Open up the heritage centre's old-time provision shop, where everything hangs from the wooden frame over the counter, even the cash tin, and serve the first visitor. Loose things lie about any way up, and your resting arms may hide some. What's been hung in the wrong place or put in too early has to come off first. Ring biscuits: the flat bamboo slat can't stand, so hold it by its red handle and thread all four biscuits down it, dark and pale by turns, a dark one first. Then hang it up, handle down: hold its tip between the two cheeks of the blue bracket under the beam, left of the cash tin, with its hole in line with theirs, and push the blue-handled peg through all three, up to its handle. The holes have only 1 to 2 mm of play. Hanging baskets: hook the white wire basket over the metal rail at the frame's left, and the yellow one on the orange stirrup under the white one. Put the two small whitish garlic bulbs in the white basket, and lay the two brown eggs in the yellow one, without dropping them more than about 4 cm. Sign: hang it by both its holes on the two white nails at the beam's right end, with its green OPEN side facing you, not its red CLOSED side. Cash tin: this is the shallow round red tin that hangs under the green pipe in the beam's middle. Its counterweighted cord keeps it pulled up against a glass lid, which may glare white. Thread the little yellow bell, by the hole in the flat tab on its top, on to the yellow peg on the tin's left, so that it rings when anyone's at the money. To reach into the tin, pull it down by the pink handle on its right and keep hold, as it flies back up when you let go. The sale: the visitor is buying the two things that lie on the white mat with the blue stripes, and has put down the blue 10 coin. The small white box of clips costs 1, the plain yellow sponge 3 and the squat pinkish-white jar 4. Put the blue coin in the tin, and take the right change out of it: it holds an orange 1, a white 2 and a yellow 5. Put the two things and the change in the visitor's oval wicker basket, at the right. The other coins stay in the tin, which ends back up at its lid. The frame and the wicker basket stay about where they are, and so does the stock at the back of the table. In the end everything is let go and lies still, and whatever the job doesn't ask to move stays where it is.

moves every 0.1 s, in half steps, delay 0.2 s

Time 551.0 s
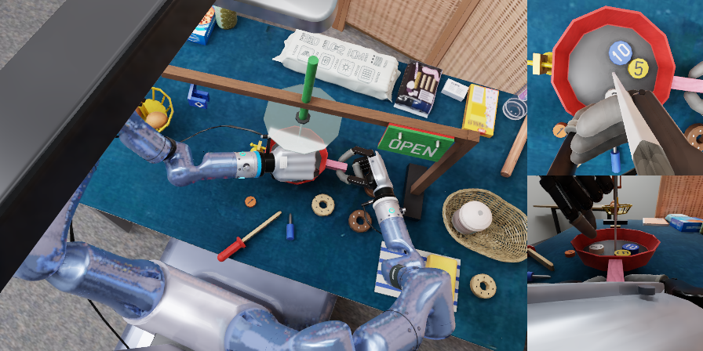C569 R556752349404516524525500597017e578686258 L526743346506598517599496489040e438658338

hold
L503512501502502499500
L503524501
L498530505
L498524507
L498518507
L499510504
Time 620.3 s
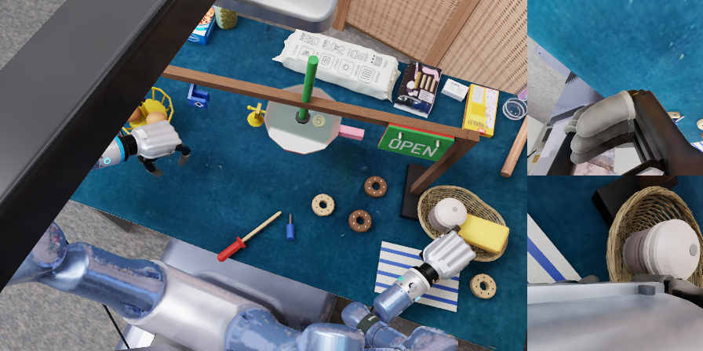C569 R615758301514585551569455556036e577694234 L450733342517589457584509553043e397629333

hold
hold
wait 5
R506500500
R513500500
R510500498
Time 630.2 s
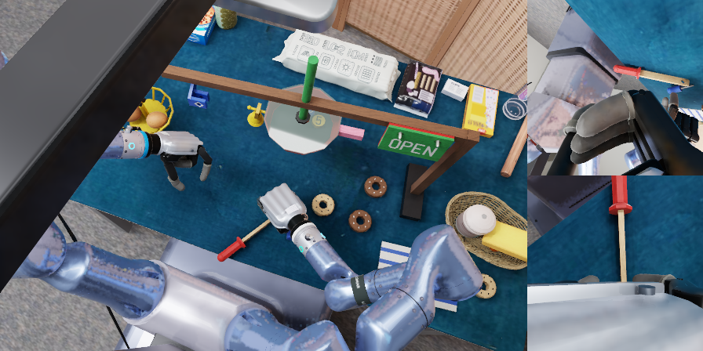C569 R512754314477596485442499582038e579664272 L465730332530558424578531554043e407622333

R484506502498494501500 L501502497498500501500
R484504502498494501500
R485502501
R491500499
R496500499
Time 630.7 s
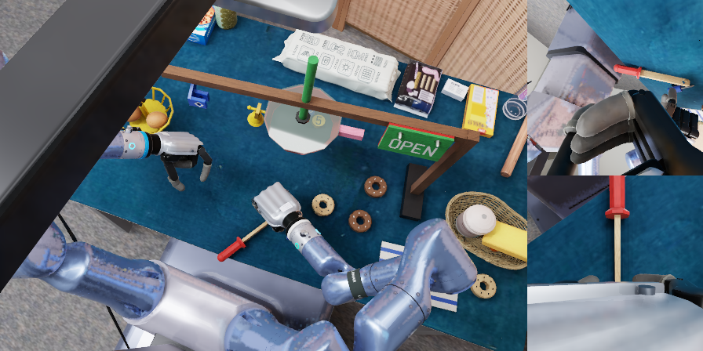C569 R509755315478596483439500579038e577664274 L465731332530557424578531554043e407622333

R496500499
R496500499
R496500499
R496500499
R496500499
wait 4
R494514496
R491526493
R490528491
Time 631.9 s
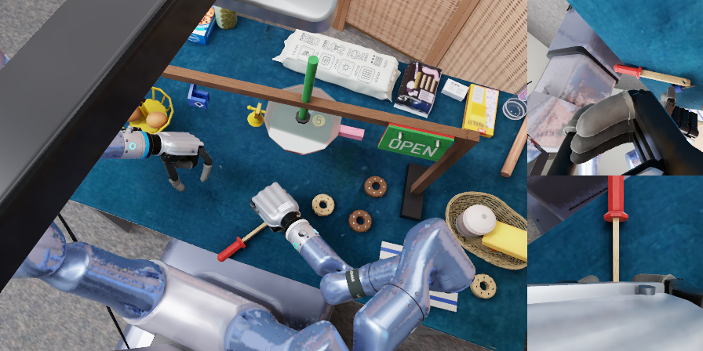C569 R508755315478596483438500579038e577665275 L465731331529557423578531554044e407622333

R495518493
R496514495
R498514494
R498516494
R498514494
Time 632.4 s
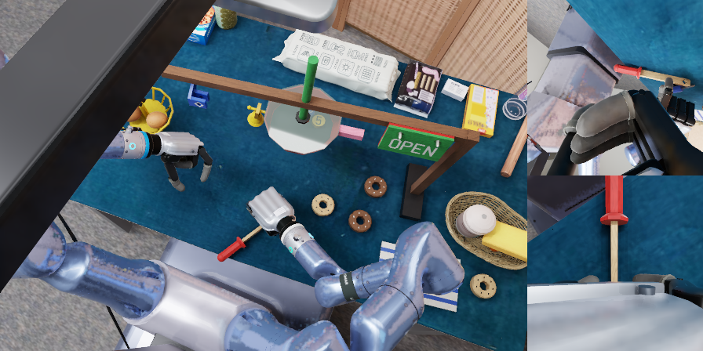C569 R506761313478596483438500579038e575671274 L465731331529557423578531554044e407622333

R496514495
R496514495
R498512494
R501506496500500500460
R501502497500500500460
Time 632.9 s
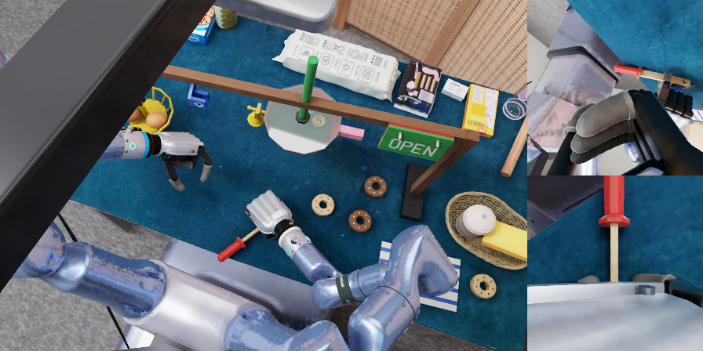C569 R505764312478596483438500579038e574674274 L465731331529557423578531554044e407622333

R502500499500500500487
hold
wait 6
R527494516 L509498495491498499500
R551488530502500499498 L517496488485496499500
R566488540506500498498 L521496488485496499500
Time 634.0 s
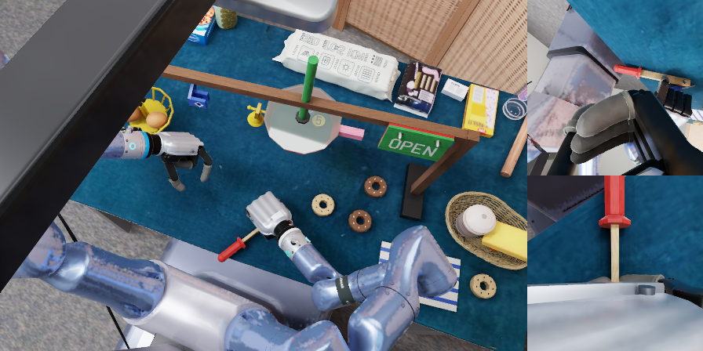C569 R505764312477596482438500579007e574674274 L465731331530556423578532554044e407622333

R538492522 L514498491489498500500
R538478505518500498498 L517498488485498499500
R544462492532500501498 L525496482476494498500
R536472493522502503498 L517498489487498498500
R534470494522502501498 L516498492487496498500
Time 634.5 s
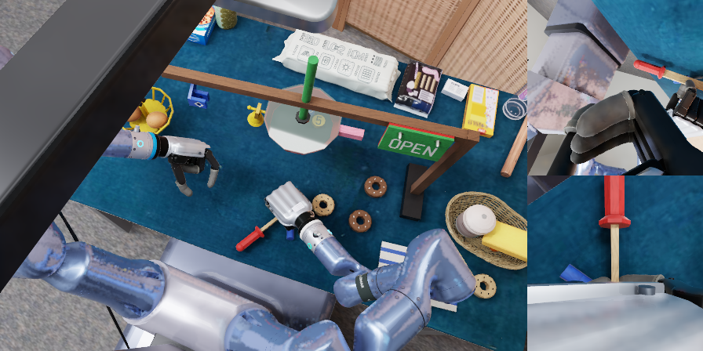C569 R518760318477597492439492579007e579669270 L470729327534542416576540551044e410622333

R543458495532502501498 L524496485478494497500
R536470493523502500498 L519498487485498499500
R531466491522498501498 L517498489487496498500
R540452492530498502498 L522496485480494497500
R537462491526500501498 L519498487484498497500
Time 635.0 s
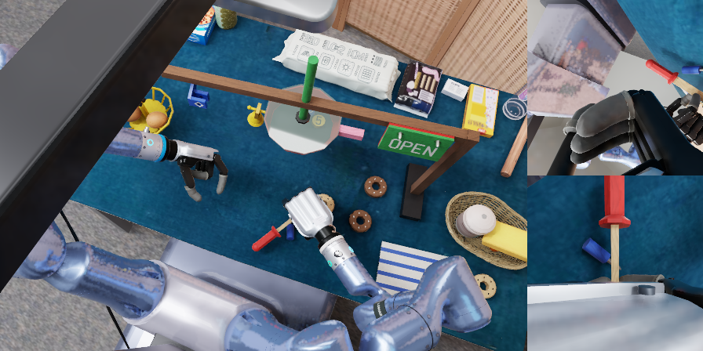C569 R528751316476596514440474576007e584671260 L475729324539528412575546548044e413624335

R525456487522496503498 L517498489487498498500
R524444483524490502498 L520496486482494498500
R524444485524492502498 L520498486482496498500
R503444480520488503498 L519498489482496498500
R485440476517482505498 L521496488484496497500
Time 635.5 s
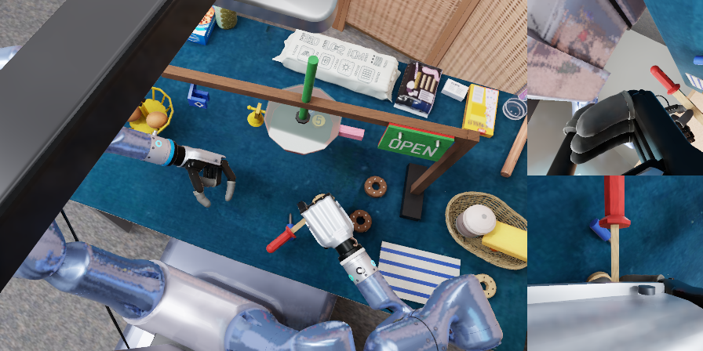C569 R535740313474591532438458566007e587671253 L480728320543513411574552543044e415626336

R480436475516480503498 L520496486484496497500
R466442478516478503498 L522494485482496498500
R454448479514476503498 L522494485482496498500
R452450479513476502498 L520496486483496495500
R449450482517478500498 L522496484482496496500
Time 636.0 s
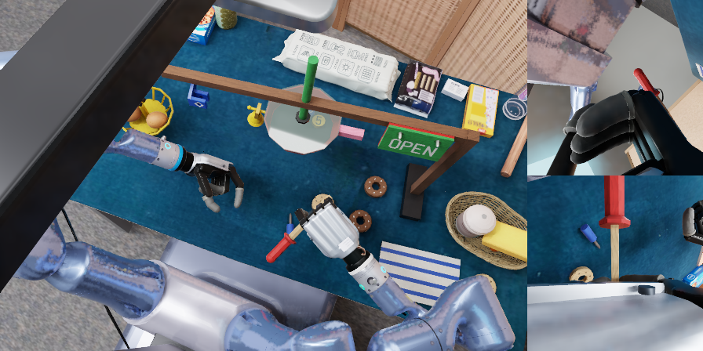C569 R531724307464584542430447547007e588666253 L486727316548495412573558536044e420630338

R446452486518476502498 L524496485478494497500
R454462489516480503498 L520496486482496498500
R458462496520480503498 L522496485482496496500
R457462499523476504498 L525494482477494496500
R468472501518484502498 L519496487486496497500
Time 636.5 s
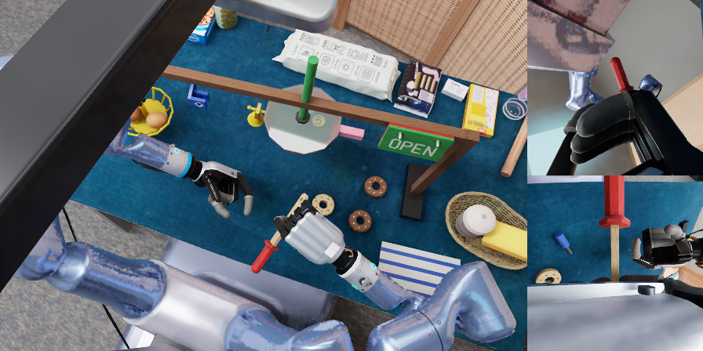C569 R519713303455577545423441524007e587663257 L492726312551479417572563529044e424635339

R484480508520486503498 L520494486484496497500
R490480514525482506498 L524494485478494497500
R493482515521486505498 L518496485484498497500
R500488513515492505498 L514496493490498497500
R507494514512494504498e495526498 L512496493490496497500
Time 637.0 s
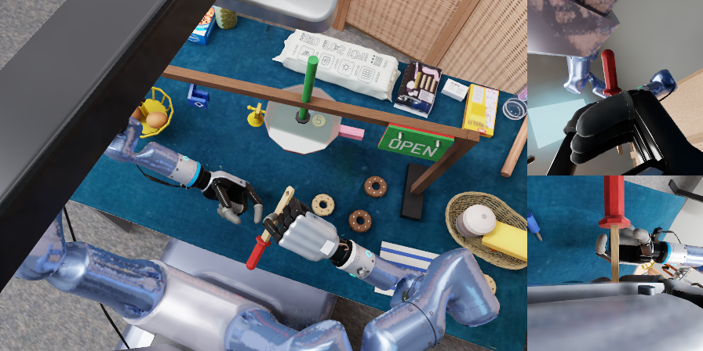C569 R514707305446566551423436500007e584666263 L497725307554463425573566520044e427641340

R507496514510494505498e494526496 L511496494491496499500
R507496512510496505498 L508498497493498498500
R506494511510496505498 L508498497493498498500
R506494511508496504498 L509496495493498498500
R506496511508496504498 L509496495493498498500
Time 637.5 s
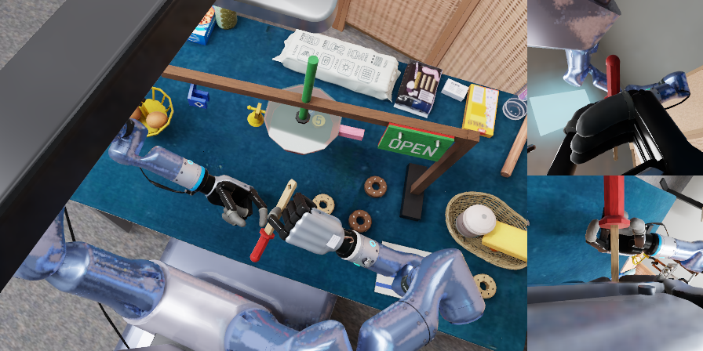C569 R516706308441560554425434490007e582672263 L500724306555457429573566517044e429644340

R503496509508498504498e497520491 L506498498
R500496506e500512489
hold
hold
hold
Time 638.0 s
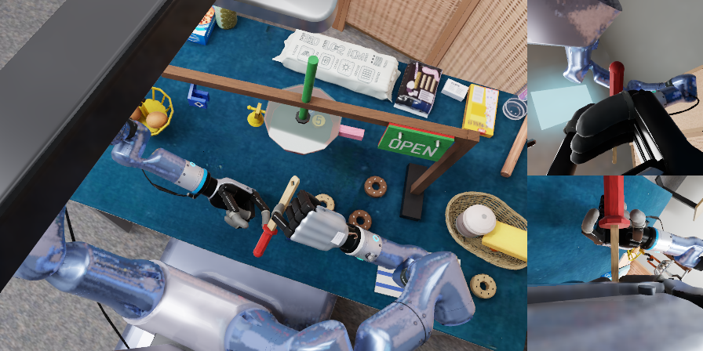C569 R517706309438556555427434485007e581676263 L501724305556454431573567515044e429646340

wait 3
L510496488492494495500
L519492476483488487500
L519486472486492490500
L518486481492496496500
L515486484
L508494486
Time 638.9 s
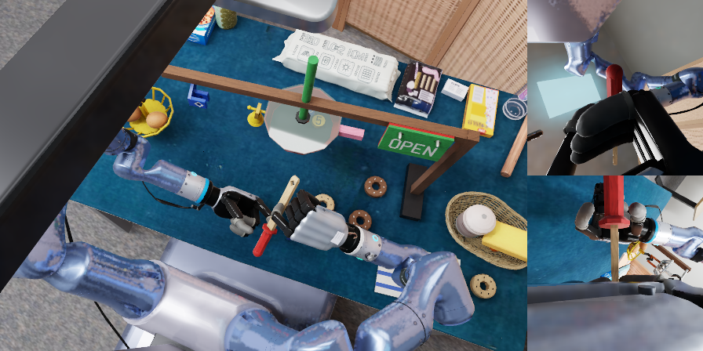C569 R517706310438555556427433485007e581676263 L504723301556446438576563514044e428651341

L511488483
L517482481
L512484485499500498460
L504494494499500498460
L500500500500500500484
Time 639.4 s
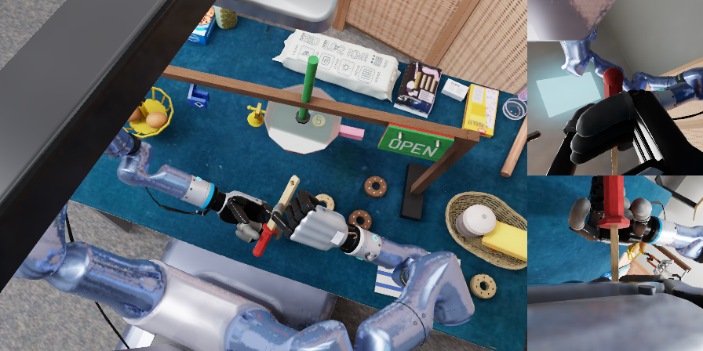C569 R517706310438555556427433485007e581676263 L508719297556445439577563514032e429650341

L500500500500500500486
L500500500500500500486
L500500500500500500486
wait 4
R500500500500500500534
R500500500500500500534
R500500500500500500518
R500500500500500500505
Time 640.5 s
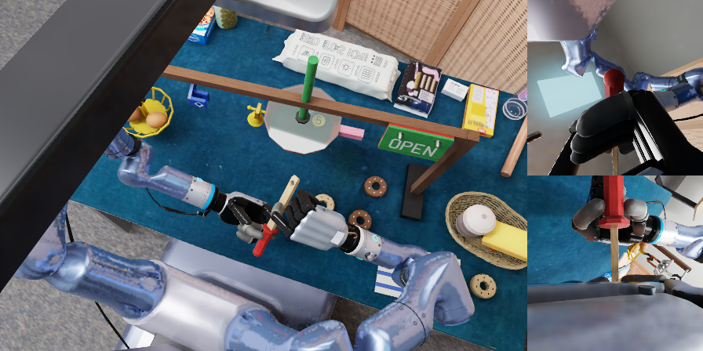C569 R517706310438555556427433485019e581676263 L508719297556444439577563514018e429650341

hold
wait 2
R517478489
R535456479
R544446475
R526470484
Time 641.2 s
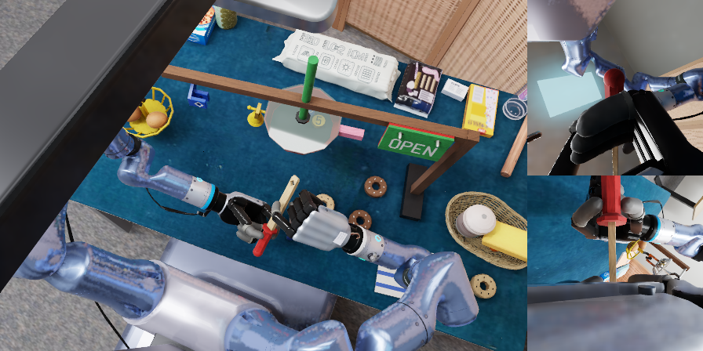C569 R519702309438555556427433485028e582674262 L508719297556444439577563514018e429650341

R508494493e511496477 L491516505515496499490
R501504496e508506476 L484534510529492498490
L478538510530490500490
L479536508527490499490
R516520503485508501540 L480534509528488496490
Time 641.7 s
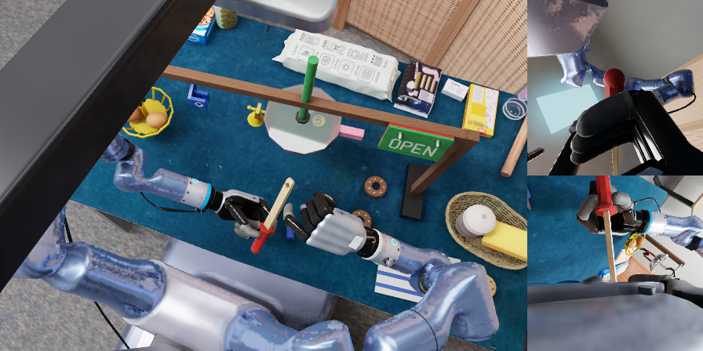C569 R523697306438555556427433485028e586669257 L506724299557454432577558526018e426652341

R532540507471516502540 L478536510529488498490
R539548509467520503527e510512456 L478536510529488498490
R539548509467520503513e510512456 L480536509531490497490
R539546509467520503507 L481536511530488495490
R540546511467520503500 L480536514530488495490
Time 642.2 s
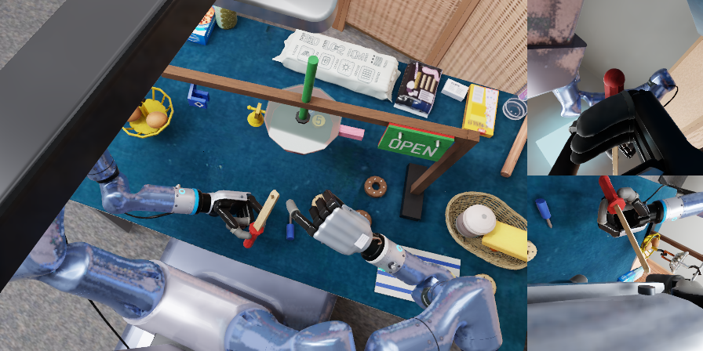C569 R529705307442564550428431505070e587670252 L501734302563474426575545548018e420662340

R539548509467520503500 L478538515531488497490
R539548507467520503500 L478540516533488498490
R539548507468520505500 L487524511518492498490
R539548509467520503500 L496506506
R539548509467520503500
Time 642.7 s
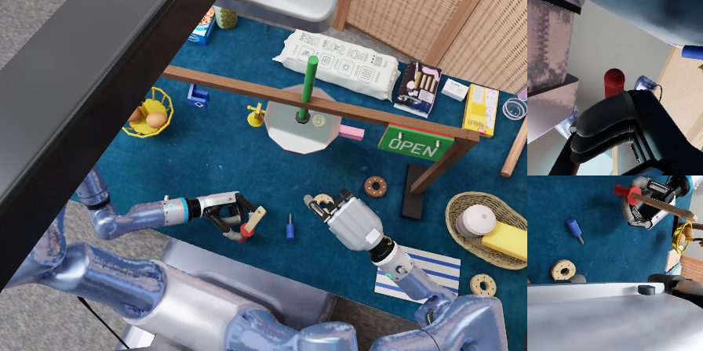C569 R539716310447575539435434537072e589670245 L496743304568493427571527565018e415675336

R541548506465518504500
R541548506465518504500
R541548508467520503500
R539548507467520503500
R539548507467520503500
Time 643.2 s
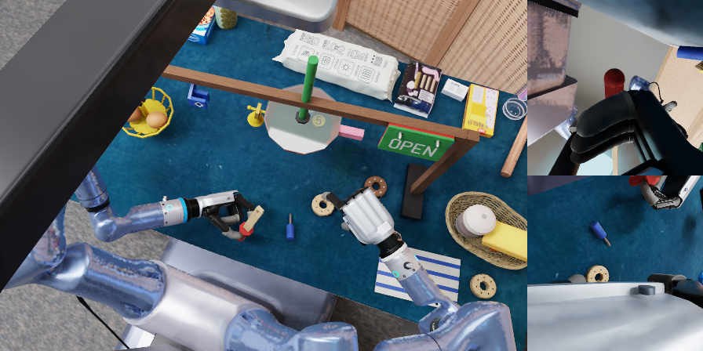C569 R548728312448582524446447566072e590667243 L496744305569494428571526566018e414677335

R539548509467520503500
R539548507467518503500
R541548506465518504500
R541548506465520504500
R537544508469518503500
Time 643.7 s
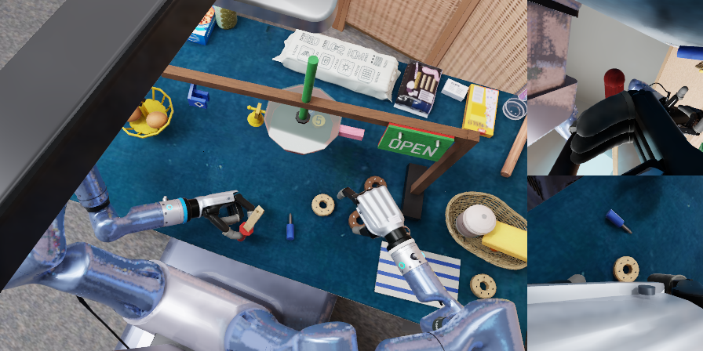C569 R558740314447585508462468587072e591663244 L496743305569494428571526566018e414677335

R530536506475514503500
R525528504479510501500
R517518500487506500500
R515514501491506499500
R513516502489506500500
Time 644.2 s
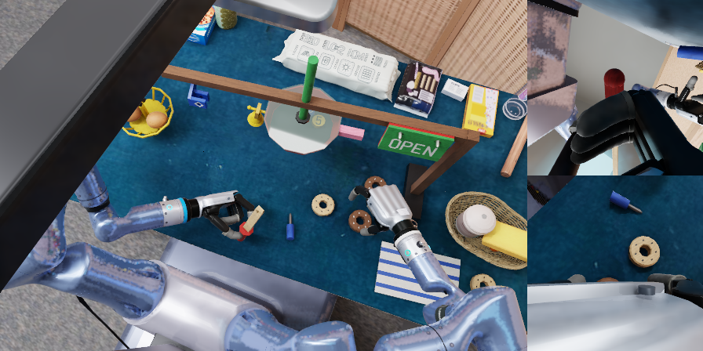C569 R565749316445583496474488596072e591659248 L496743305569494428571526566018e414677335

R513516502489506500500
R511512500492504501500
R513512500492504501500
R511512500492504501500
R511512500492504501500
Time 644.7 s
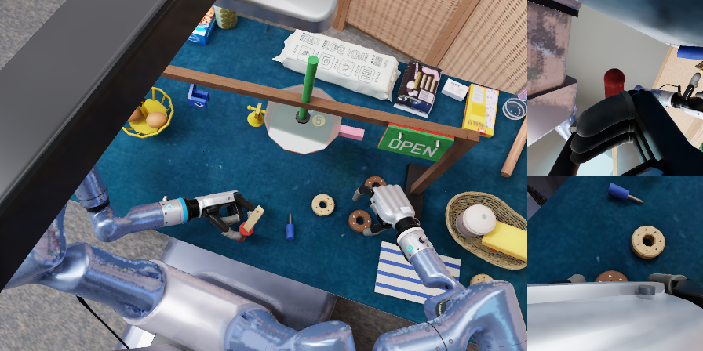C569 R568752316444582492479495598072e590659250 L496743305569494428571526566018e414677335

R508510499494504500500
R504506501
R501504497
hold
hold
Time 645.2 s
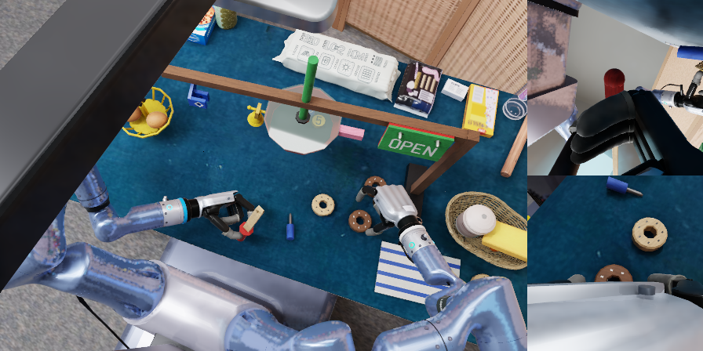C569 R570754317443582490482499598072e590659251 L496743305569494428571526566018e414677335

R499520498
R501534497
R499534496
R499518498
R499514498
R501518497
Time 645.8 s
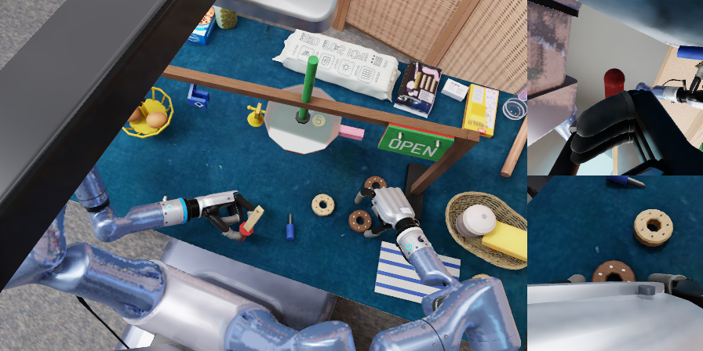C569 R570759317443582490482499598072e589663251 L496743305569494428571526566018e414677335

R501520496
R499516496
R499514498
R499516498
R501514497
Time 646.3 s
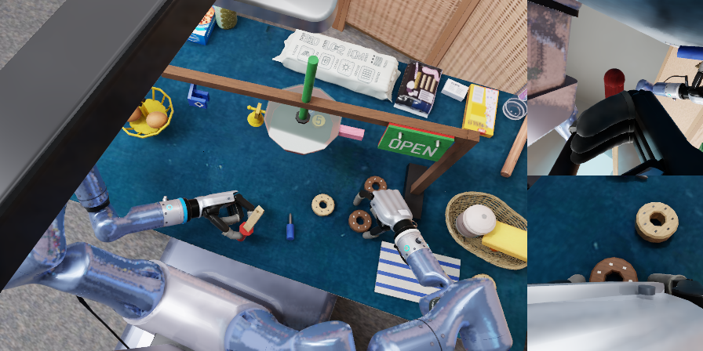C569 R570763317443582490482499598072e588667252 L496743305569494428571526566018e414677335

R501508496497500499460
R499502498497500499460
R500500500500500500460
R502500499500500500460
R502500499500500500460
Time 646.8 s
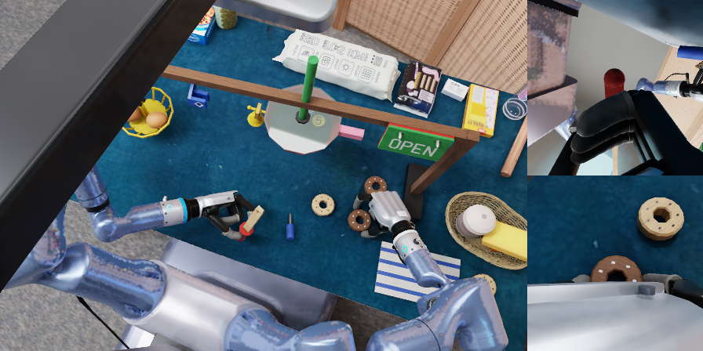C569 R570765316443582489482500598058e588669252 L496743305569494428571526566018e414677335

hold
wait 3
R488454496
R476406494
R453392500502492506490
R435406496501482508490
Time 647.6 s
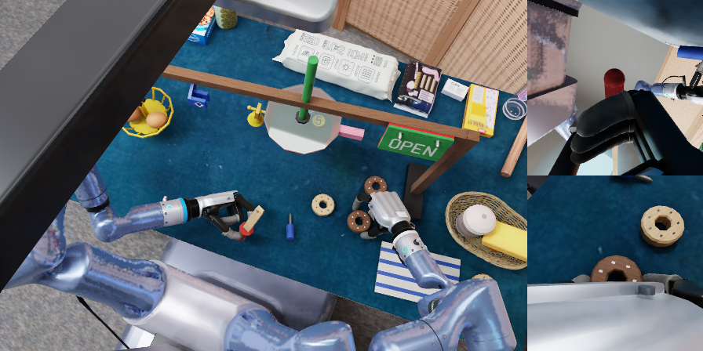C569 R568759315444582488481501598058e589663251 L496743305569494428571526566018e414677335

R424412491502478510490
R426412491501480508490
R424412491501482508490
R425412493499482509490
R425412493499480509490
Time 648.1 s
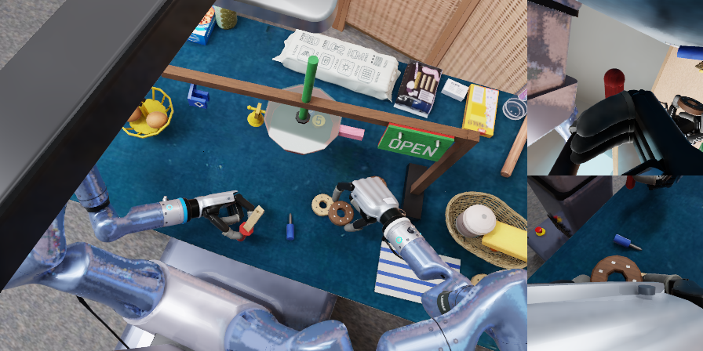C569 R551735314440577481467498594058e589641252 L496743305569494428571526566018e414677335

R423414494501480508490
R418418492501478508490
R416418490499478509490
R411424490500474511490
R407430491502472510490
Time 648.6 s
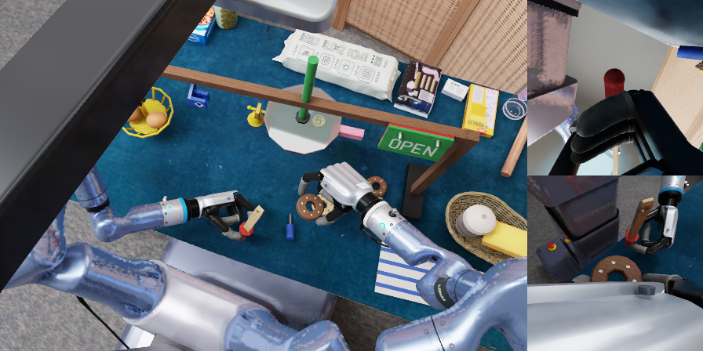C569 R530713311437571469451495587058e583625253 L496743305569494428571526566018e414677335

R430458494503478508490
R458484496501486504490
R473500497499492503490
R476498498499494503490
R480498499501494502490
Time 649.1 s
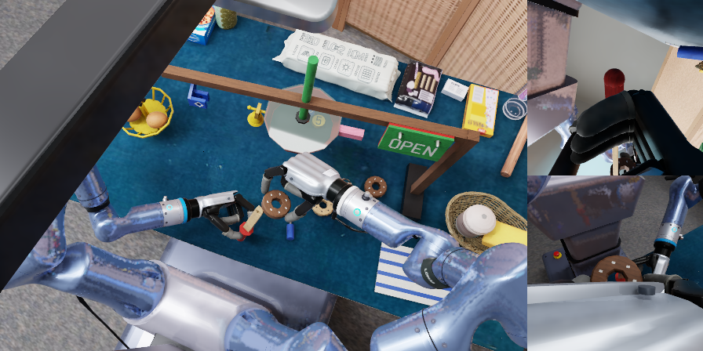C569 R513701309438566458438491578058e578619256 L496743305569494428571526566018e414677335

R483496500
R485496499501496502490
R483496500499496504490
R483498500499496503490
R489498500
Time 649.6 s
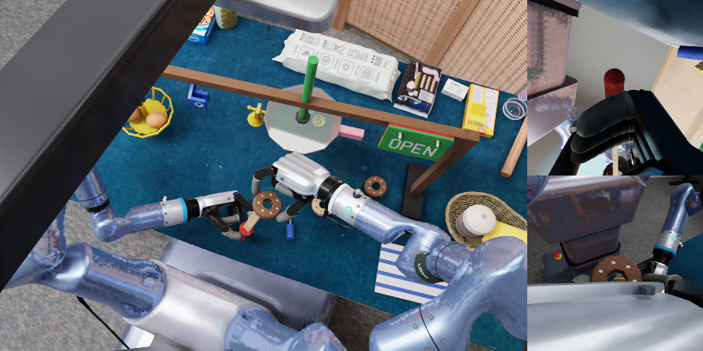C569 R510701309439566456435490575058e578619258 L496743305569494428571526566018e414677335

R496498499
hold
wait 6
R498506501
R498512501
R497512499
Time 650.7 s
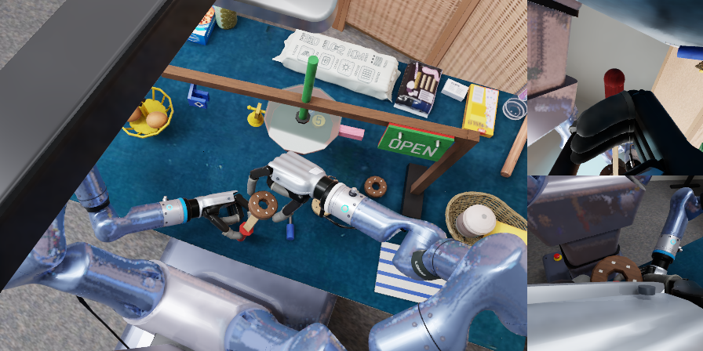C569 R507701309439565454434490574058e578620259 L496743305569494428571526566018e414677335

R500512500
R498512501
R498512501
R498512501
R499514498
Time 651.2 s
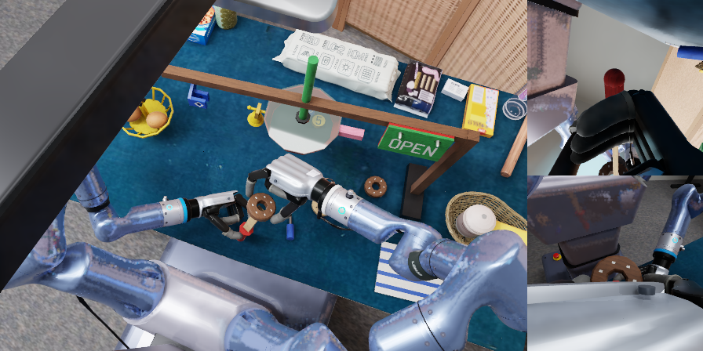C569 R507703309439565454434490574058e578622261 L496743305569494428571526566018e414677335

R500512500
R498512501
R498514501
R499512498
R500500500
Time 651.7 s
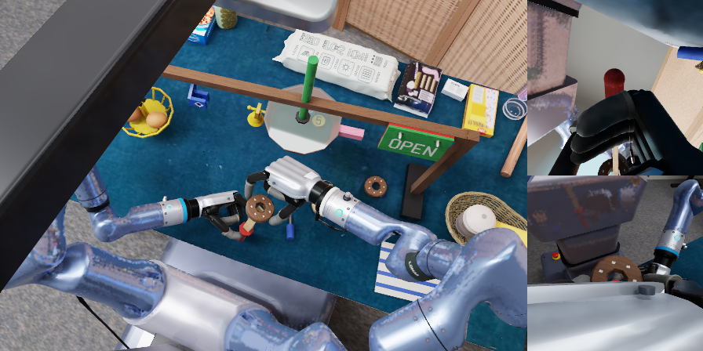C569 R506706309439565454434490574058e579625262 L495744305569494428571526566018e414677335

R500500500
hold
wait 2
R497506499
R497512499
R497512499
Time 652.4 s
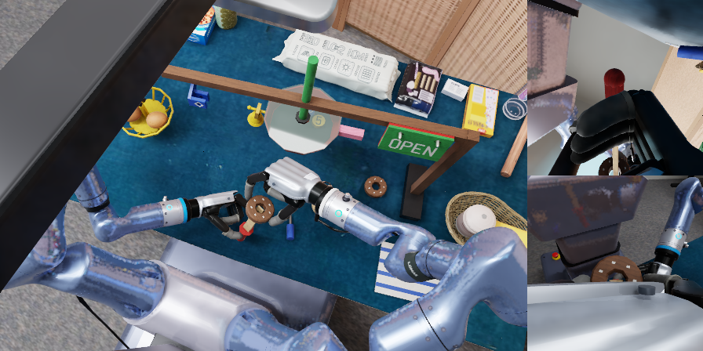C569 R506707309439565454434490574058e580626262 L496743305569494428571526566018e414677335

R497512499
R497514499
R498514501
R500508500
hold
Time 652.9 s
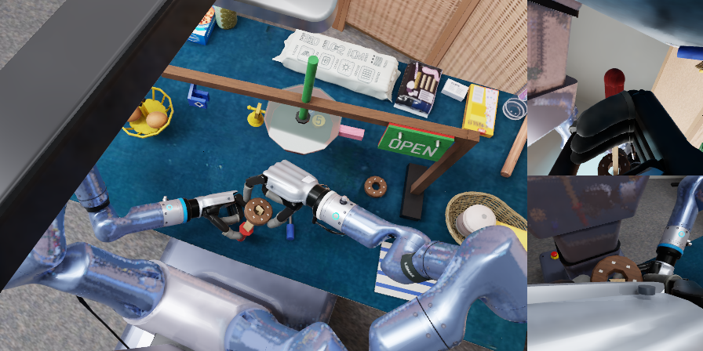C569 R505710308439565454434490574058e580629263 L496743305569494428571526566018e414677335

hold
hold
R495526498
R488550496
R485560493
R483558495
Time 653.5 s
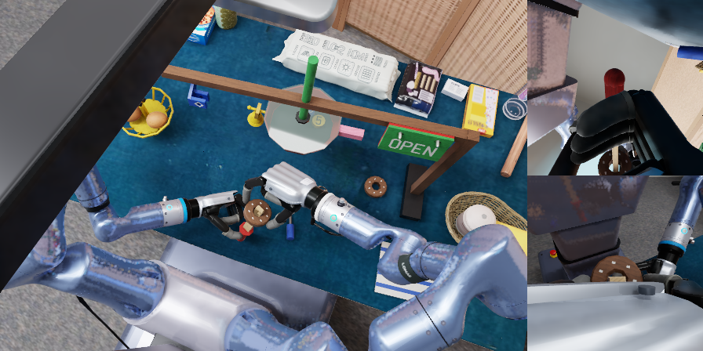C569 R504713308439565455433489574058e581631264 L496743305569494428571526566018e414677335

R483560495
R485560495
R492536496500500500527
R497510499500500500527
R500500500500500500521
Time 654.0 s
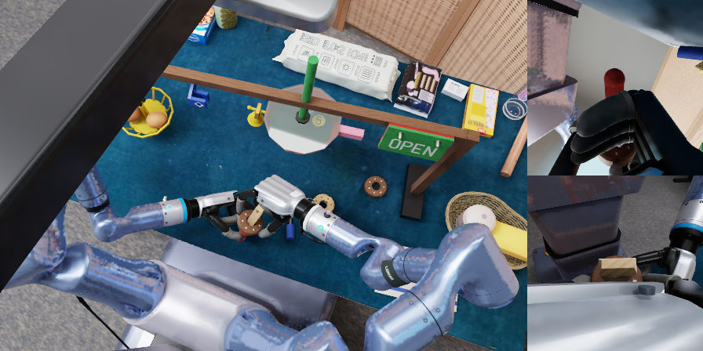C569 R500729307439565454433490574058e583647268 L496743305569494428571526566018e414677335

R500500500500500500506
hold
hold
hold
R526496514
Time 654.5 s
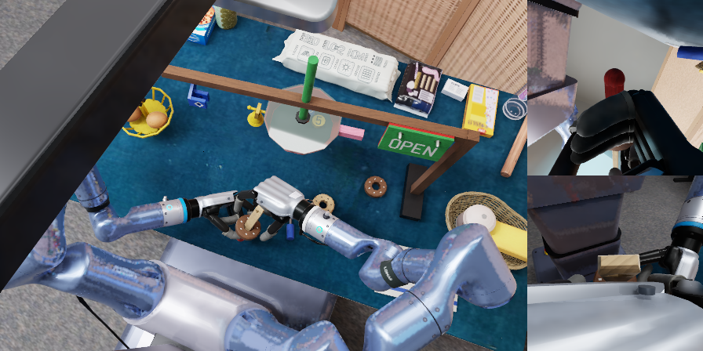C569 R500730307439565454433490574072e583648268 L496743305569494428571526566018e414677335

R551490530
R565490538
R542492521
R540514517504502492500
R550530520503506490500
R559540523500510489500
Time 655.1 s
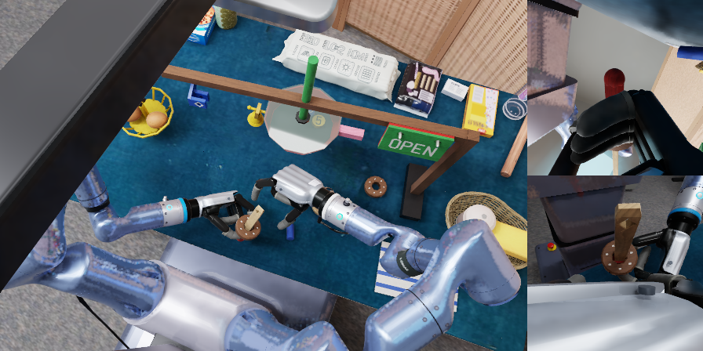C569 R511728313439565455434490574072e582645269 L496743305569494428571526566018e414677335

R536526512500506494500
R535528513502506493500
R545536518503506490500
R556546520502508489500
R536530510499506492500
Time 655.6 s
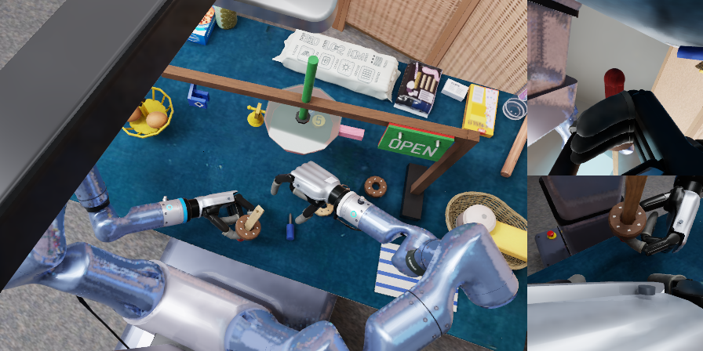C569 R522736319442571460438493578072e583648268 L496743305569494428571526566018e414677335

R536530510499506492500
R547536519503508490500
R556544518502510489500
R536530510500506494500
R529524511500506494500
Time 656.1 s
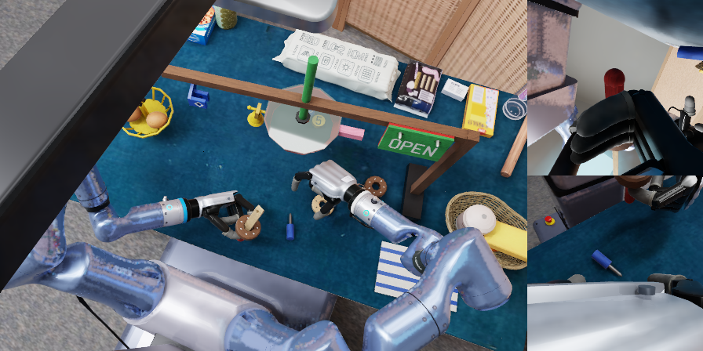C569 R533744323446576465442496582072e583653268 L496743305569494428571526566018e414677335

R529524511502504493500
R529524509501504496500
R521518505501504496500
R516516503
R514512503499504498500
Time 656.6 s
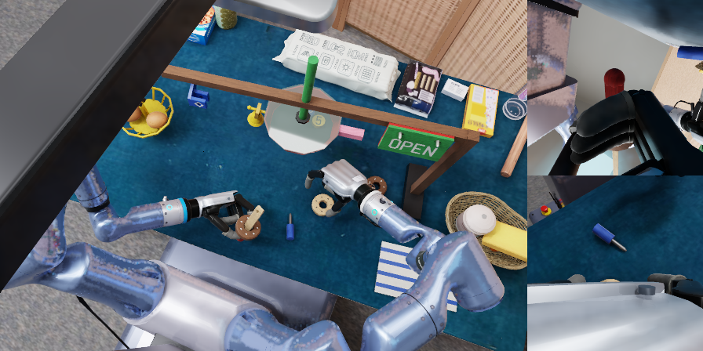C569 R542751326449580469447498584072e583658268 L496743305569494428571526566018e414677335

R512510504
R511510502499502498500
R511510502
R511512502501502496500
R509510501
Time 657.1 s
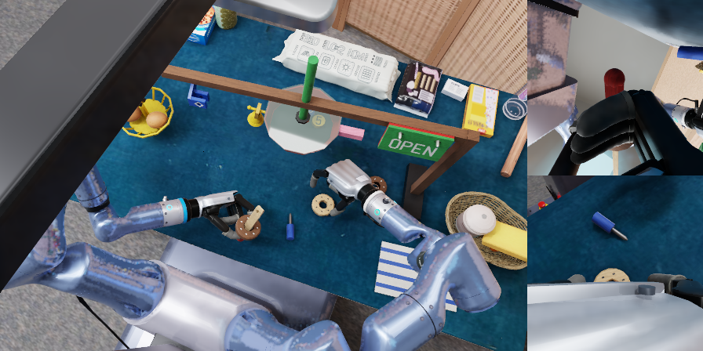C569 R545753328449581471448499586072e583660267 L496743305569494428571526566018e414677335

R502504499
hold
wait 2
R499518498
R499530498
R499532498
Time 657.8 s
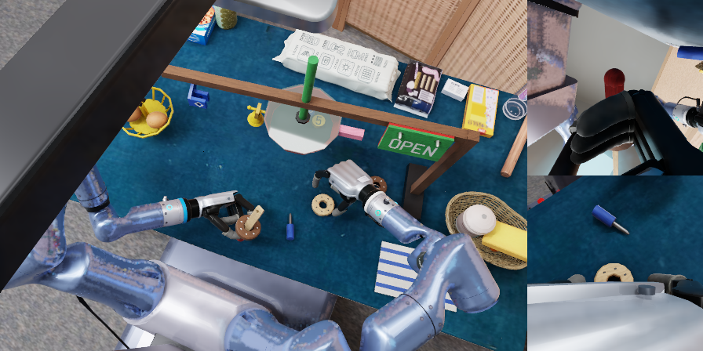C569 R546755328451582471449500586072e583661267 L496743305569494428571526566018e414677335

R501518497
R501516496
R501516497
R499518496
R499516498
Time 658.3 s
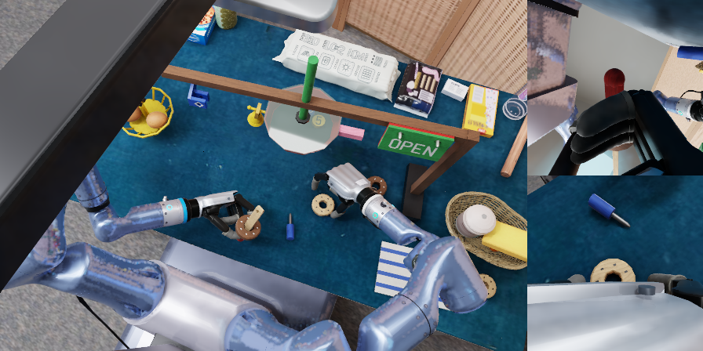C569 R546761328451582472449499586072e581667267 L496743305569494428571526566018e414677335

R501516496
R501516496
R501514497
R499508498498500501460
R501504497498500501460
